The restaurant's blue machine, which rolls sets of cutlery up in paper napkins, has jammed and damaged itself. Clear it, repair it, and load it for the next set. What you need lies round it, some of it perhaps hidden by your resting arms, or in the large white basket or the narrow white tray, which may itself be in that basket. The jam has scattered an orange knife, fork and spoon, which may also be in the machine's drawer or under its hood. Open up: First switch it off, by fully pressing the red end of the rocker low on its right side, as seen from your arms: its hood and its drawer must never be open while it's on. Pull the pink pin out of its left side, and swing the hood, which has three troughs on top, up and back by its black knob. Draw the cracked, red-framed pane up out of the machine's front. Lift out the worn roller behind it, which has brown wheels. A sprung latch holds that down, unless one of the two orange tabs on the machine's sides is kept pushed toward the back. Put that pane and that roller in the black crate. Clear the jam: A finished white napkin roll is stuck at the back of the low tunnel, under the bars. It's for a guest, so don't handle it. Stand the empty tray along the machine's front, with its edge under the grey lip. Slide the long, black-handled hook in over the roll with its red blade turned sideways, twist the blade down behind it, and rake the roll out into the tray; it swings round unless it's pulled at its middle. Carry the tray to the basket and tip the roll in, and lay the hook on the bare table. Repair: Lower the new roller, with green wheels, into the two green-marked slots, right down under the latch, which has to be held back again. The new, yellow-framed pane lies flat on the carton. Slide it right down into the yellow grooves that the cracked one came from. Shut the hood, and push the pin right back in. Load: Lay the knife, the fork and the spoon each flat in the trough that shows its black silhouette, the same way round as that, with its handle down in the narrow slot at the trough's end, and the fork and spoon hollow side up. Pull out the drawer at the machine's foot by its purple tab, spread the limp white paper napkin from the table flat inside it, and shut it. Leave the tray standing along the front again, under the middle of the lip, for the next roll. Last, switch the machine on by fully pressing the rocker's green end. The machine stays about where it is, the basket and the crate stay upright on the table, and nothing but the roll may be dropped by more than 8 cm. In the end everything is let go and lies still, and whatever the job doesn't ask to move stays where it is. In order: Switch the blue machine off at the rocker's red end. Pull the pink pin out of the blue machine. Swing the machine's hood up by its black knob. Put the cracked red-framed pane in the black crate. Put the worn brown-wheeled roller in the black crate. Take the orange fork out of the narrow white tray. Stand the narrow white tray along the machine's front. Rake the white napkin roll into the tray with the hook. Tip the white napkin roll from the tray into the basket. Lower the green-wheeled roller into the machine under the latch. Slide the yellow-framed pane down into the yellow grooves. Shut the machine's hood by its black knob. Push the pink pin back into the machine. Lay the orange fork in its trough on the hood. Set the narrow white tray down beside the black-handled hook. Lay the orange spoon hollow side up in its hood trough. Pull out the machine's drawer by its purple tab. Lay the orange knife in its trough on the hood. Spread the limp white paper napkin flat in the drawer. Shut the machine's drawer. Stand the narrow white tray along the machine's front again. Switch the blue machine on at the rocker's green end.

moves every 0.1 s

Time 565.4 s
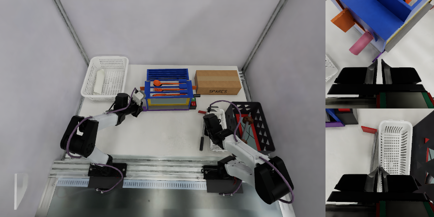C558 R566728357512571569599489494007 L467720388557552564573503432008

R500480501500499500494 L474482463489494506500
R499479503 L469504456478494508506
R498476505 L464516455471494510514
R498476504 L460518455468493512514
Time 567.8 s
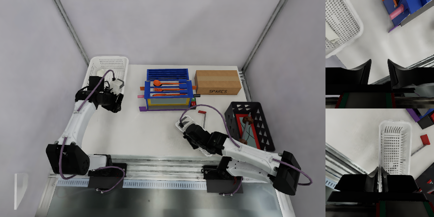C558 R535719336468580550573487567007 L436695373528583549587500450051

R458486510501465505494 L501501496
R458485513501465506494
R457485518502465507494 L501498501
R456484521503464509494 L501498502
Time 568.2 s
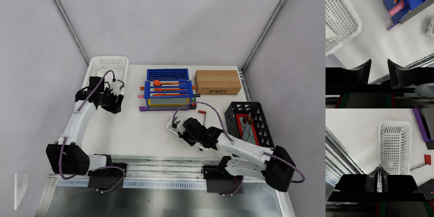C558 R527720339456582538553490584007 L436696372528584547587499450051

R455484527504463510494 L501497502
R455483530505463512494 L502497502
R462482524506471511494 L501498502
R464481522506473512494 L501498502
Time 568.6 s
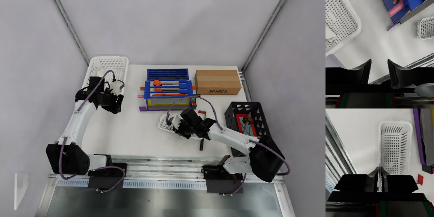C558 R519721346446580525531492595007 L436696372528583547587499450051

R467481520506475511494 L501498502
R469482524505477511494 L500498502
R473484521505480510494 L500498502
R476484517504482510494 L500498502
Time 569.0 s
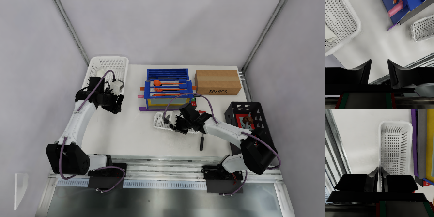C558 R514721351440578517516491598007 L436696372529583547587498450051

R477483514504483509494 L500498502
R478483514503485509494 L500498502
R480484513503486508494 L500498502
R482485511502487508494 L500498502
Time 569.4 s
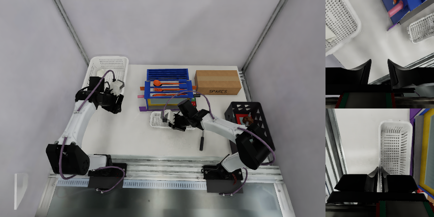C558 R511720354436576513507489599007 L436696372529583547587498450051

R484486511502488508494 L500498502
R485486510502488508494 L500498502
R487487507501490507494 L500498502
R488487505501492506494 L500498502
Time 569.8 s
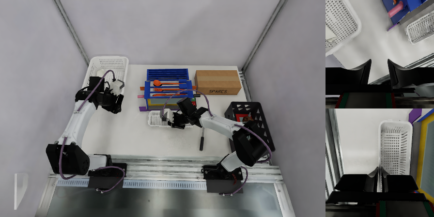C558 R509720356434575510502488599007 L436696372529583547587498450051

R489486503500493506494 L500499501
R490487503500494506494
R490487502500494506494
R491488502499494506494
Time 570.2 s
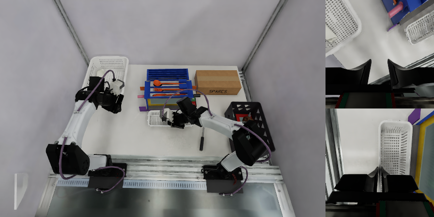C558 R509720356434574510500488599007 L436695372529583548587498450051

R492489501499495505494
R495493500499497504494
R498498497499498502494
R499501497
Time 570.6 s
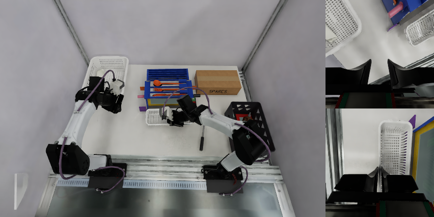C558 R506717357430571507497487599007 L436695372529583548587498450051

R500501498
R501502499
R502502499
R501502499
R502502499
R502502499
R501502499
R501502499
R501502499
R501501499
R501502499
R501501500
R501501500
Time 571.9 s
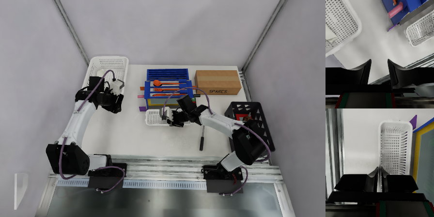C558 R507717357430571506497488599007 L436695372529583548587499450051

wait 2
R501504500
R501508500
R500513501
R499516503
R498518505
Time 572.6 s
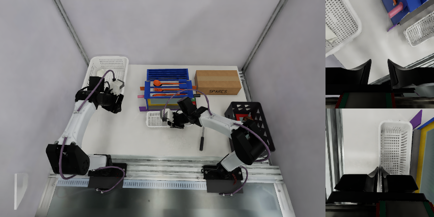C558 R507721356430571506497489599007 L436695372529583548587499450051

R498521505
R497521505
R496519506
R496512506
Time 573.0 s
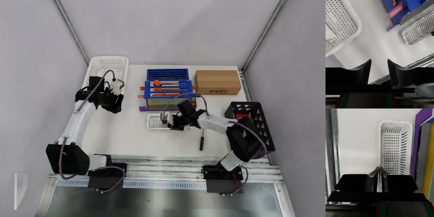C558 R508727355431572505497490599007 L436695372529583548587499450051

R496506506
R496501510
R497501514
R498501517
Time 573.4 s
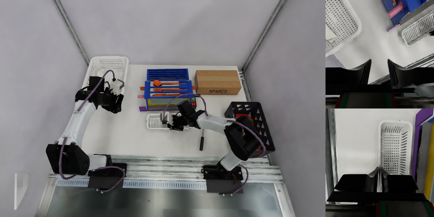C558 R507728356430571506497489599008 L436695372529583548587499450051

R497499521
R498499521
R498499519
R499499516
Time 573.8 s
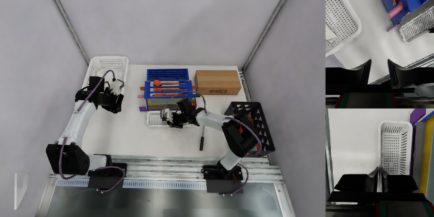C558 R507728360430571507498489599008 L436695372529583548587499450051

R499499515
R499499515
R499499514
R499499511
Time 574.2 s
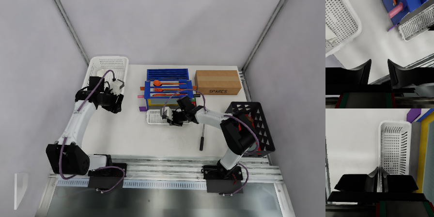C558 R507728364430571508499488599008 L436695372529583548587499450051

R499499508
R499499505
R499499505
R499499505
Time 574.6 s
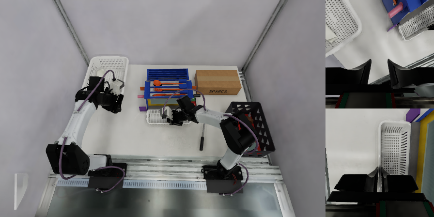C558 R507728364430571508498488599008 L436695372529583548587499450051

R499499505
R499500504
R500500502
hold
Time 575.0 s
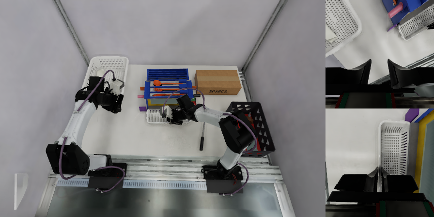C558 R506728366430571507497488599008 L436695372529583548587499450051

hold
hold
R500500500499500500519
R500500500499500500519
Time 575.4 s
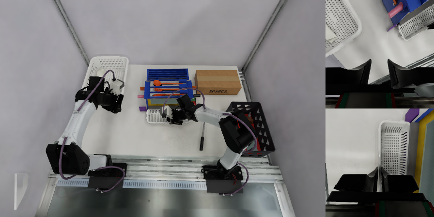C558 R507728366430571507497488599016 L436695372529583548587499450051

R500500500500500500517
R499498500
R498498500
R498498500
R498498500
R498481500
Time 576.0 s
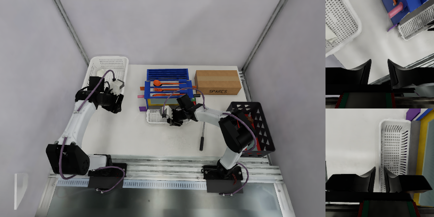C558 R507729365430572506497489599025 L436695372529583548587499450051

R499464500
R513452504501500497500
R527445507502500495500
R543459507501501491500
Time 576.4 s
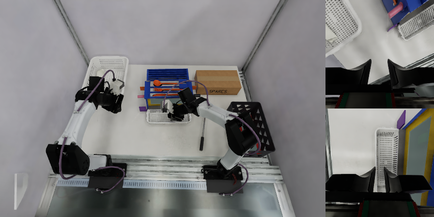C558 R509716369431572509498486599025 L436695372529583548587499450051

R552478503498501487500
R555493499496501485500
R541500495496500487500
R541498498498500487500
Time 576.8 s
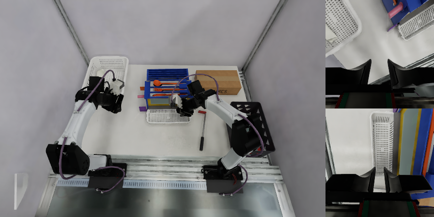C558 R522711372438578508498488599025 L436695372529583548587499450051

R542495501499500487500
R549492505500500486500
R540494505501500488500
R540496502500500487495
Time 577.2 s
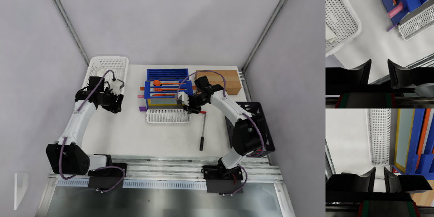C558 R533709375445583510499487599025 L436695372529583548587499450051

R542497500498499486495
R548494504498500485500
R541497504499501488500
R541501501497501488500
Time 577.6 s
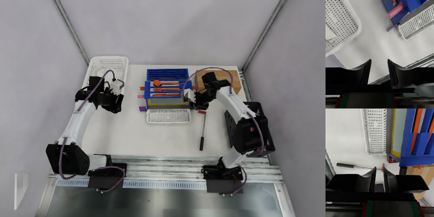C558 R544705378453587513499485599021 L436695372529583548587499450051

R542502499495500488500
R549498503496501487500
R540498503497501489500
R539499499495503493495
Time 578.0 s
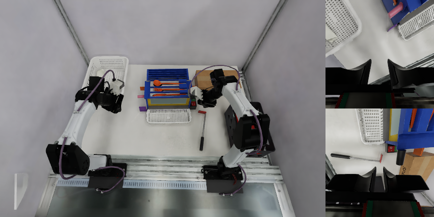C558 R556704382459590514500485599021 L436695372529583548587499450051

R540499498493505497495
R546498502492507500500
R536499500493506501500
R530499499492507507500
